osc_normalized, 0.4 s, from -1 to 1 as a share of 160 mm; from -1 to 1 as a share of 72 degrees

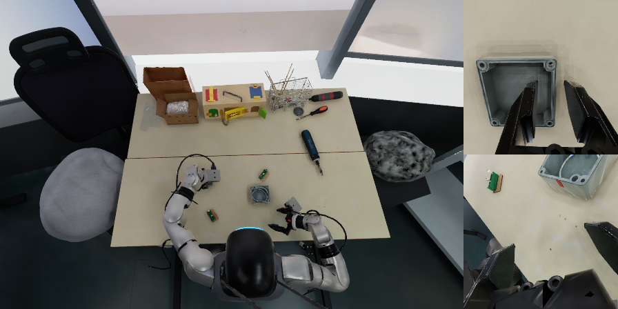R 183 -130 56, 25 75 -61, 77 -54 -35, 80. L 338 164 23, 2 -19 -98, -99 -11 0, 27. Camera 26 42 1040, 41 0 -91, 0 -100 -1

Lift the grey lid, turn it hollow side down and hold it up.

[0.000, 0.000, 0.000, 0.000, 0.000, 0.000, -1.00, -0.004, 0.001, 0.000, 0.000, 0.000, 0.000, 0.34]
